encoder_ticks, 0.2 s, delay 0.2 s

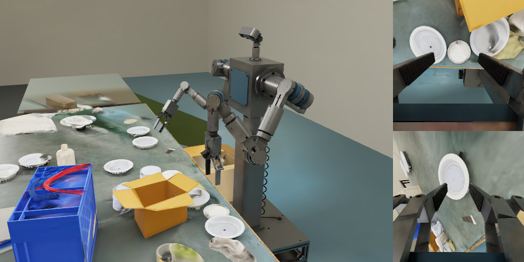R joints 97 -75 -38 -106 41 101 38, 423 -538 94, 62 18 -77, -74 -18 -64, 50. L joints -122 -79 108 -116 -32 141 -38, 409 413 177, -1 0 -100, 3 -100 0, 92. Camera 942 1680 908, -32 -88 -34, -94 34 0
3146,1189,1617,846,2517,3194,2481,50,656,1155,3281,725,1687,3656,1621,92

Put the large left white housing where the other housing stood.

3153,1196,1617,836,2519,3208,2492,55,656,1155,3281,725,1687,3656,1621,92
